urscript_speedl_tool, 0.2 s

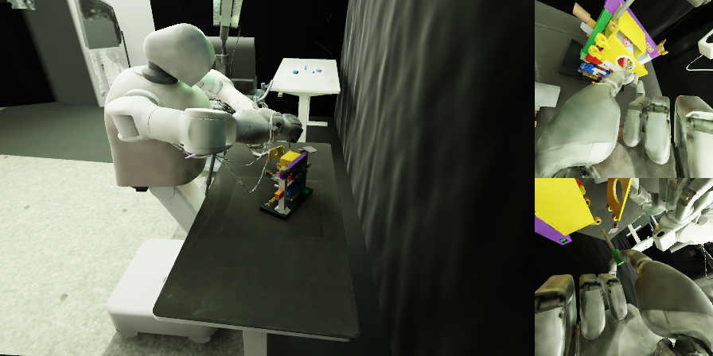R 89 534 1187, 8 77 64, -100 9 1, 12, tips -47 -85 191, -45 -103 191, -28 -79 96, -7 -84 89, 10 -90 78. L 3 623 1179, 62 15 -77, -78 -4 -63, 10, tips -39 85 190, -39 102 190, -25 77 97, -6 79 93, 13 85 83. Camera 816, 0 53 85, 100 0 0

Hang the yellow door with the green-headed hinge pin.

speedl(in_tool([0.000, 0.000, 0.000, 0.00, 0.00, 0.00]), a=5) # right
rq_move(255) # right
set_thumb([0.000, 0.000, 0.000]) # right
set_index([0.000, 0.000, 0.000]) # right
set_middle([0.000, 0.000, 0.000]) # right
set_ring([0.000, 0.000, 0.000]) # right
set_little([0.000, 0.000, 0.000]) # right
speedl(in_tool([-0.041, 0.023, 0.067, -0.10, -0.05, 0.08]), a=5) # left
rq_move(255) # left
set_thumb([0.000, 0.000, 0.000]) # left
set_index([0.000, 0.000, 0.000]) # left
set_middle([0.000, 0.000, 0.000]) # left
set_ring([0.000, 0.000, 0.000]) # left
set_little([0.000, 0.000, 0.000]) # left
